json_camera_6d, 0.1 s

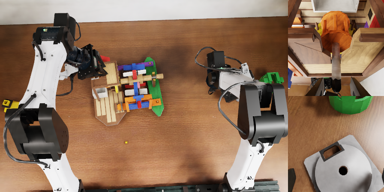R 372 -42 970, 68 8 73, 26 90 -35, 94. L -142 -89 818, 50 22 84, -18 -92 35, 30. Camera 914, 0 -37 -93
{"right": {"position": [0.372, -0.042, 0.970], "rotation": [0.684, -0.428, -0.591, 0.263, 0.900, -0.348], "gripper": 0.094}, "left": {"position": [-0.142, -0.089, 0.818], "rotation": [-0.847, 0.328, 0.419, -0.182, -0.918, 0.351], "gripper": 0.030}}

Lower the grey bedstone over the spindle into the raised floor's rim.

{"right": {"position": [0.373, -0.034, 0.975], "rotation": [0.691, -0.440, -0.574, 0.262, 0.892, -0.369], "gripper": 0.095}, "left": {"position": [-0.142, -0.089, 0.818], "rotation": [-0.847, 0.327, 0.419, -0.181, -0.919, 0.350], "gripper": 0.031}}
